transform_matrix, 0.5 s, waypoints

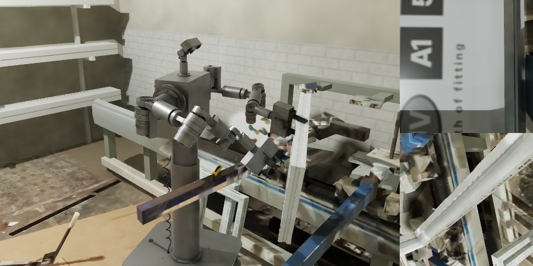R 517 -169 1148, 51 47 -72, -48 -54 -70, 81. L 607 -35 1306, 93 -33 -15, -9 20 -98, 63. Base. Camera 754 -1623 1840, -35 87 -34, 93 37 0
right matrix: 0.712 -0.478 0.514 0.517 -0.700 -0.536 0.471 -0.169 0.051 -0.696 -0.717 1.148; gripper: 0.081
left matrix: -0.353 -0.088 0.932 0.607 -0.922 0.201 -0.330 -0.035 -0.158 -0.976 -0.152 1.306; gripper: 0.063
base: 0.000 0.000 0.000

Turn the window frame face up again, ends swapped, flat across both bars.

right matrix: 0.633 -0.488 0.601 0.520 -0.769 -0.485 0.416 -0.150 0.088 -0.726 -0.683 1.125; gripper: 0.082
left matrix: -0.317 -0.091 0.944 0.607 -0.937 0.185 -0.296 -0.028 -0.147 -0.979 -0.143 1.315; gripper: 0.023
